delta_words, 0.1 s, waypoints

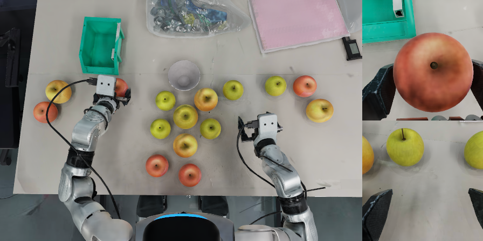R 213 791 165, -13 54 83, 99 1 14, 82. L -210 793 256, 13 67 74, 99 0 -17, 68. Camera 852, -1 98 19, 100 1 0

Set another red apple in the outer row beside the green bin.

R right 60 away 61 tipnear 8 cw 29 open 1 L right 34 down 4 away 5 tipaway 1 cw 11 close 15
